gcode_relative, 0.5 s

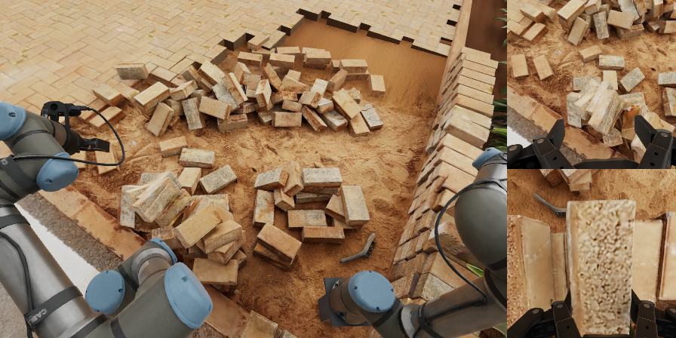R 264 -909 471, 4 5 -100, 79 -61 0, 62. L 375 455 716, 49 -1 -87, 1 -100 2, 88. Camera -140 -28 1360, 57 -2 -82, -1 -100 1

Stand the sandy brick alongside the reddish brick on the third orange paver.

T1 G91 G1 X-2.9 Y-1.0 Z-6.1 A0.0 B0.0 C0.3 S24.4
